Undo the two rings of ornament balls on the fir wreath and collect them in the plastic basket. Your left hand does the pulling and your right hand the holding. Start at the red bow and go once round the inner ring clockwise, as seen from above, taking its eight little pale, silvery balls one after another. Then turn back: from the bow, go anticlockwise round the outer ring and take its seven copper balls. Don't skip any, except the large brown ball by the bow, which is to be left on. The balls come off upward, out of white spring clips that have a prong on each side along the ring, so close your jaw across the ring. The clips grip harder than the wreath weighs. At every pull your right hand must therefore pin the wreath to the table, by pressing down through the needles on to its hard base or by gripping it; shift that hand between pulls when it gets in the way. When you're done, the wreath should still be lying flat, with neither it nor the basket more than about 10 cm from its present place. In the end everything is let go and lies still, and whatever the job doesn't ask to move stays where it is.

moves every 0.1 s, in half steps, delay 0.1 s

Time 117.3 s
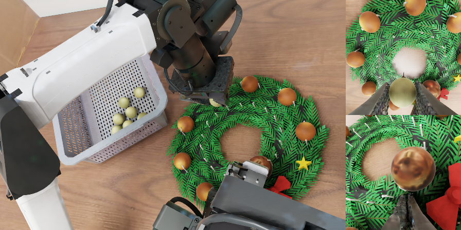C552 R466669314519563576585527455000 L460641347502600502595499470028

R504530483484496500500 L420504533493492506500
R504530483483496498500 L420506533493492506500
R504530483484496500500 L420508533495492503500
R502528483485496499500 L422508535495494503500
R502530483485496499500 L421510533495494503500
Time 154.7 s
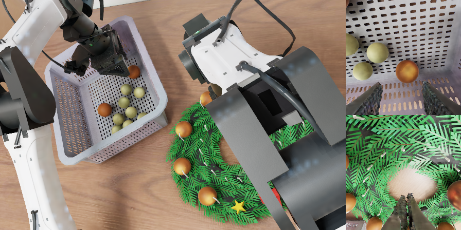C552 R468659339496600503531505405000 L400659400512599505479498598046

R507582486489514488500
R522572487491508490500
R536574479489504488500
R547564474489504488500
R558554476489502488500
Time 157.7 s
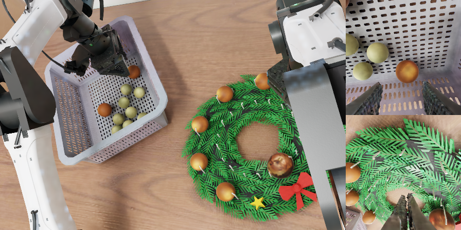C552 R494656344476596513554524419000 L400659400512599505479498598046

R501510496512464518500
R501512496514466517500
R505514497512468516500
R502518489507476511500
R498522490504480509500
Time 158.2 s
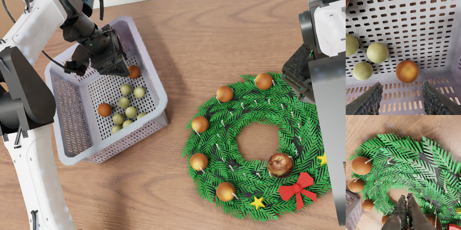C552 R497655347465592518564538434000 L400659400512599505479498598046

R498524492502484510500
R503526493500486510500
R505530495500486510500
R501532496500488508500
R497532495497490507500
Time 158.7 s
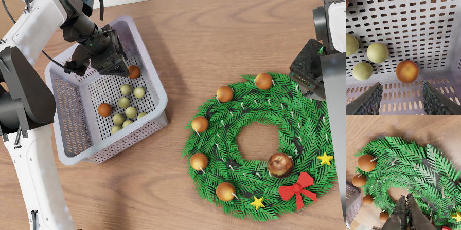C552 R500654348459589521568545442000 L400659400512599505479498598046

R494532491495492505500
R492532492493494504500
R494532491493496504500
R494530491493498504500
R494522493495498503500
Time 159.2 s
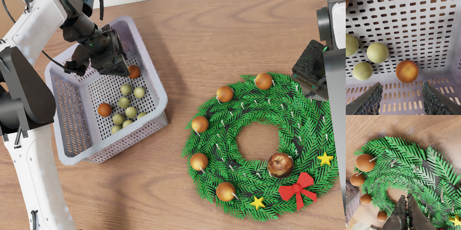C552 R499655348458589520569545443000 L400659400512599505479498598046

R496514493
R496510493
R499508494
R499508494
R499506494
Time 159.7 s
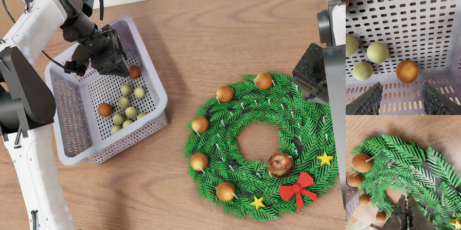C552 R499657347457588519569546443000 L400659400512599505479498598046

R499504496
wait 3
L504482499505502497500
L506462499511504495500
L515438492516508490500
L524410490523510486500
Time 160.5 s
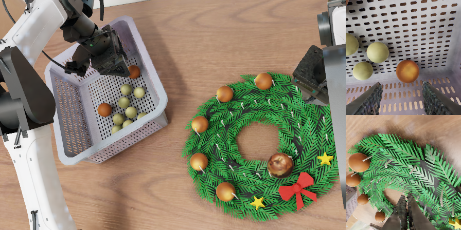C552 R499658347457588518569545443000 L400659399513599505480498598046

L540396488531512484500
L556398483533514484500
R485504499 L567420472527514485500
R469508499 L582438464523516486500
R472524496 L593454459520518487500
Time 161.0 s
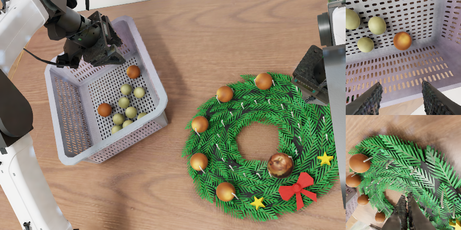C552 R499658347457588519569546444000 L406645398521595522484481597046

R480536494 L595458457518516488500
R493542496496504499500 L592464456516514488500
R497544495494504499500 L590470456516512490500
R497538495494504499500 L588476457512510491500
R497532495 L588480455508510492500
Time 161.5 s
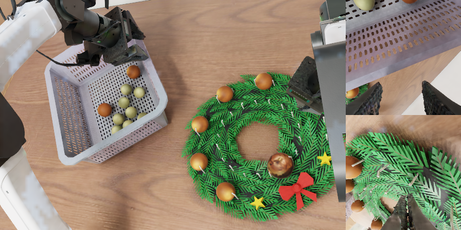C552 R496665347456588519568546444000 L424641393529591530493471595046

R499526494 L584486455507510494500
R500524492 L584488455505510497500
R500520492 L582492456504510499500
R502518491 L581494458502510500500
R504520489 L575500460499510502500
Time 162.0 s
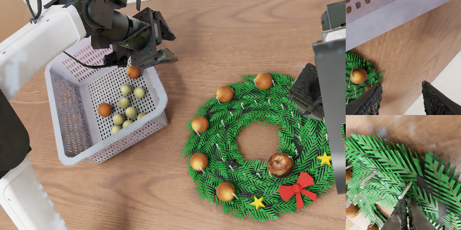C552 R496669347456588520568547444000 L442641385535589528501470595046

R505524486 L573506462495510505500
R505524485493502497500 L574514466491510506500
R505524485493502496500 L578520473490510509500
R505522485493502496500 L576528472486510510500
R507522484492502494500 L576528474486510510500
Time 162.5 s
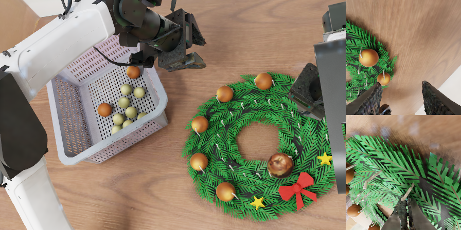C552 R495669348454586521567549444000 L457644378534592518511477597046

R507522484492502494500 L576530474485512508500
R507522484492502494500 L576532474483512508500
R507522484493502496500 L574538472481514508500
R505522485493502496500 L576542472479514507500
R505522485492502494500 L568546476482512504500
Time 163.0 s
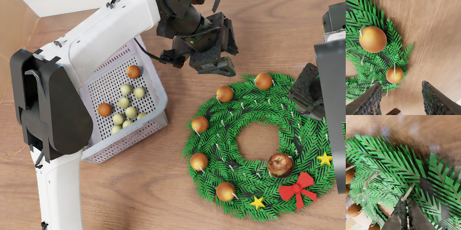C552 R495669348454586521567550444000 L472652372527596501522493597046

R504522483492502494500 L560544477486510501500
R505522485492502494500 L548538478489508498500
R504522483492502494500 L535534483493504497500
R506522482492502494500 L527530485
R506522482490502494500 L522526487
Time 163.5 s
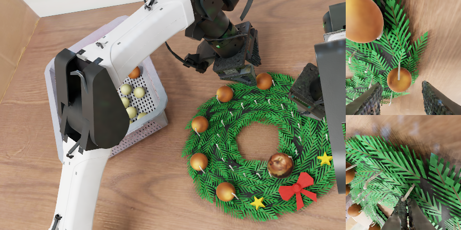C552 R495669348454586521567550445000 L479660370525596493526500596046

R506522482490502494500 L522526487
R507522484492502494500 L517526484
R507522484492502494500 L514530480
R506522482490502494500 L511536479494502501500
R506522482490502494500 L511540477495502503500
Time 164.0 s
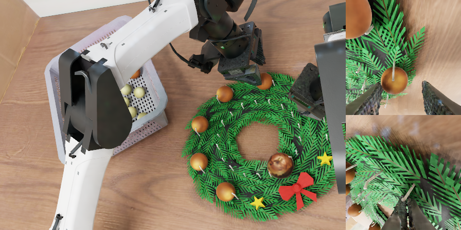C552 R495669348454586521567550445000 L481661371527596495526497596046

R507522484492502494500 L511542477493502504500
R507522484492502494500 L511542477493502504500
R506522482490502494500 L511542477493502504500
R506522482490502494500 L511542477493502504500
R507522484492502494500 L511542477493502504500
R507522484492502494500 L511542477493502504500
R506522482490502494500 L507540478493502504500
R506522482490502494500 L502536481493502506500
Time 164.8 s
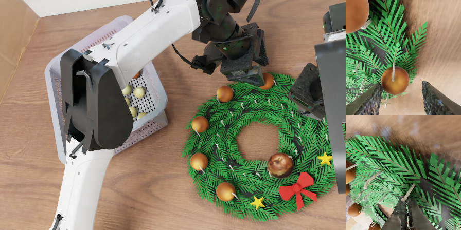C552 R495669348454586521567550445000 L483662370528596494527498596046

R506522482492502494500 L494522491497500505500
R505522485492502494500 L492492502
R505522485492502494500 L495482505
R507522484490500494500 L495482505
R507522484490500494500 L495482505
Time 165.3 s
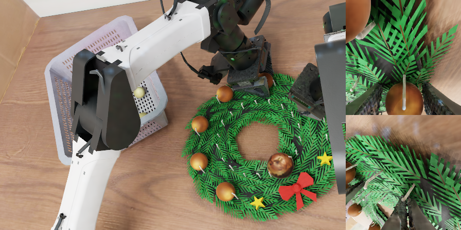C552 R495669348454586522567550445000 L483668368526596490528502596046

R505520485492502494500 L497482505
R505520486492502494500 L497482505
R505522485490502494500 L497482507
R505522485492500494500 L499484506
R507522484492500494500 L503484505
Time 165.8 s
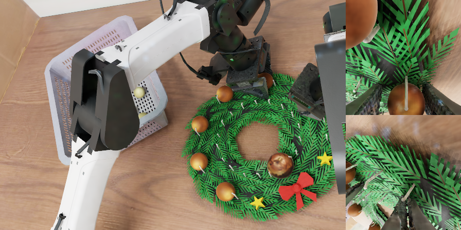C552 R495669348454586522567550445000 L482668367525596490527502596046

R507522484490500494500 L505484503
R505522485490502494500 L505486503
R505520485492502494500 L503490503
R505520485492502494500 L503494503
R507522484492500494500 L504496501
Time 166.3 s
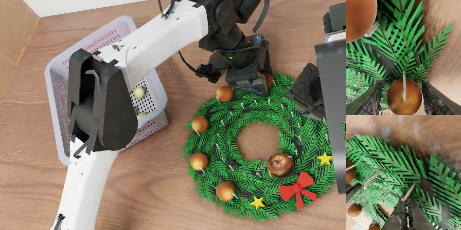C552 R495669348454586522567550445000 L483667368526596492527501596046

R507522484490500494500 L504496501
R505522485490502494500 L502496501
R505520485492502494500 L502496501
R507520484492502494500 L502496501
R507522484492500494500 L502496501
R505522485492500494500 L502496501
R505520485490502494500 L502496501
R507522484490502494500 L502496501
R505520485492502494500
R505522485492500494500
R507522484492500494500
R507522484492500494500
R505522485490502494500
R505522485490502494500
R507522484490502494500 L500498502500500500495
R506524482492500494500 L501494504500500500495
R506526482492500494500 L503496503500500500490
R506528482490502494500 L500504500499500502490
R506528480490502494500 L500510498499500502490
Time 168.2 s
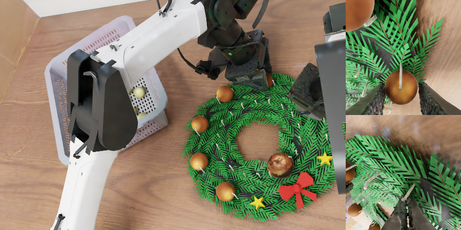C552 R495669348454586522567550445000 L483664368526596492527500596036

R506528482490502494500 L500510502500500500490
R508528480490502494500 L503502503500500500490
R506528482490500494500 L505494503498500500495
R506528482490500494500 L507478504500500500495
R506528482490502494500 L510476506500500500495
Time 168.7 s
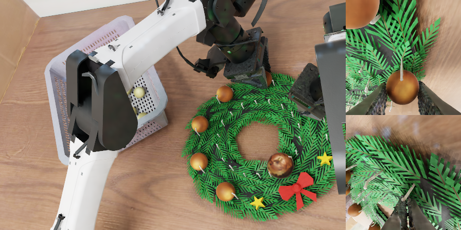C552 R495669348454586522567550445000 L484661369527596493527499596033

R506528482490502494500 L500500498495500505505
R508528482490502494500 L497510497495500505500
R506528482490502494500 L492524494494500508500
R506528482490502494500 L490530492492500508500
R506528482490502494500 L492526494492500508500
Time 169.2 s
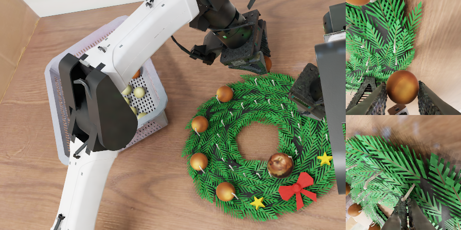C552 R495669348454586522567550445000 L485652370529595495527496596033

R508528482490500494500 L493524496494500508500
R508528482490500494500 L495528495493500506500
R506528482490502494500 L492534494492500508500
R506528482490502494500 L492536494492500508500
R506528482490502494500 L495538497492500508500
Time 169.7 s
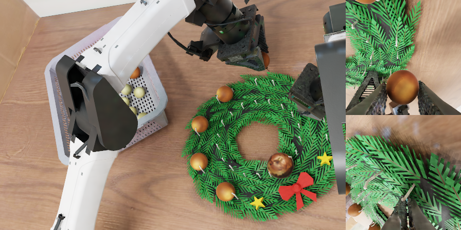C552 R495669348454586522567550445000 L485648370530595496527495596033

R508528482490502494500 L493546496492500508500
R508528482490502494500 L495550495492500508500
R506528482490500494500 L492554492490500509500
R506528482490502494500 L492554494490500509500
R508528482490502494500 L492554492490500509500
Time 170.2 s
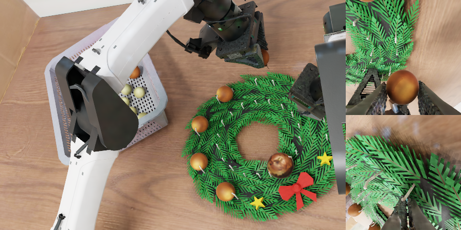C552 R495669348454586522567550445000 L485647370530595496527496596033

R508528482490502494500 L494546493492500508500
R506528482490502494500 L497524495495500505500
R506528482490502494500 L498504500
R508528482490502494500 L499494502
R508528482490502494500 L500494502
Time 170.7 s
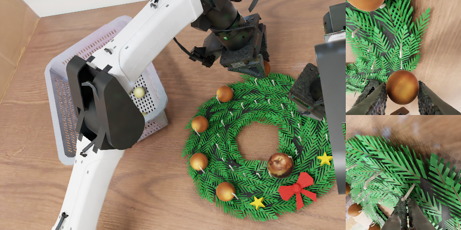C552 R495669348453586522567550445000 L484654369526596491527501596033

R508528480490502494500 L502492501
R506528482490502494500 L500494502
R506528482490502494500 L501494504
R506528482490502494500 L501494504
R508528482490500494500 L502496501
R508528482490500494500
R506528482490502494500
R506528482490502494500
R503510493490502494500 L480494503504506499500
R499492506490500494500 L461488507508510498500
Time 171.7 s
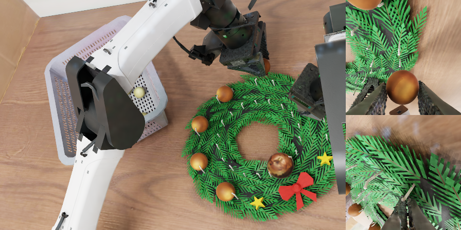C552 R495669348453586522567550445000 L484654369526596492528500596033

R500472510492500494500 L438472506512520497500
R499454515498500492500 L424436518522528491500
R501430520505500495500 L413428523526532490500
R500406527512500497500 L412434521527536492500
R489398542510506500500 L417438513527540494500
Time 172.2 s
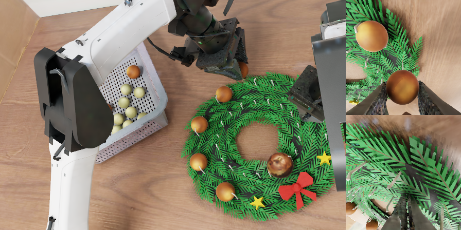C552 R496668344456589511568541439000 L471653371526596494538495592033

R477396553509512502500 L420442511527542494500
R458414567499520504500 L420442511527544494500
R442436569487526507500 L419442513527542494500
R432466569480532509500 L419444513527544494500
R430490562471536509500 L420448511527544494500
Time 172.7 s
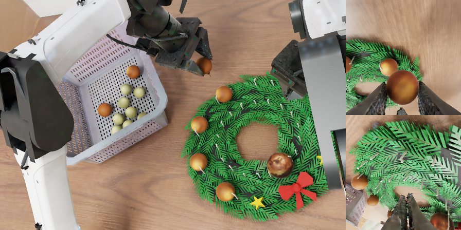C552 R488657352456589508561536430000 L452646375528596500558483580033

R431496557473534508500 L420450511527544494500
R430494562480530509500 L422452508526544496500
R451484546492522508500 L424452508525544494500
R470476530497514507500 L425454505523546494500
R484468520504508507500 L424458501521546495500
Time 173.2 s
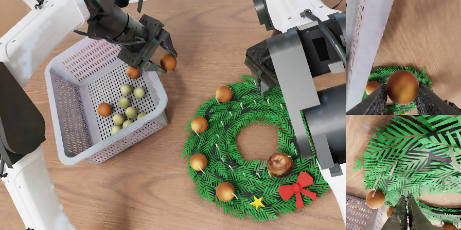C552 R479662359456590499550524417000 L435642379528596505572475565033

R487466522506504507500 L424462500520546497500
R486468520506502507500 L424466500518546498500
R486468520508502506500 L424468500520546497500
R489474515505502505500 L425472505520548497500
R491484506 L428474507520548497500
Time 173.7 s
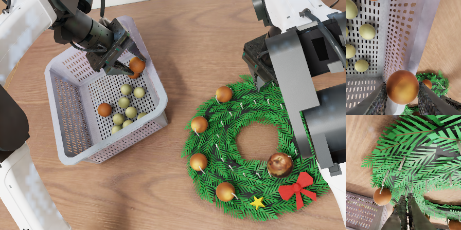C552 R478660361454589501547525415000 L417641381528596505585473546033

R493486506 L430482508520548497500
R497492503 L432490518522548499500
L434508518518546500500
L438524515515546501500
L446544513510546500500
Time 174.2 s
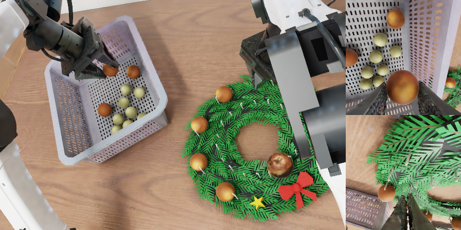C552 R477658361453588502546526415000 L399643383527596506594472520033

L451554512510546500500
L463562511511546502500
L473568508513546501500
L485580497507540503500
L489582490502532501500
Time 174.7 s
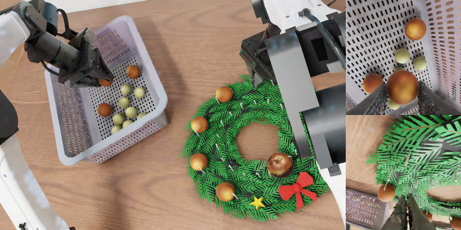C552 R477658361453588501546526415000 L391654386527596505596473497033

L493566487500524500500
L497546488500516500500
L498534490500510500500
L500524492500506498514
L500520490498504499514
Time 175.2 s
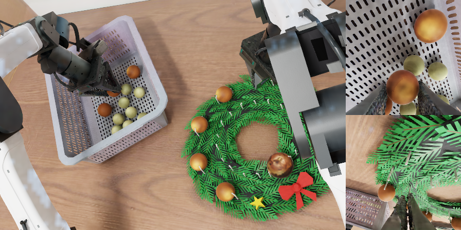C552 R477658361453588502546526415000 L390664386526596503596474486036

L500504490500502498508
L500492492
L500484492
L500478492
L499472496
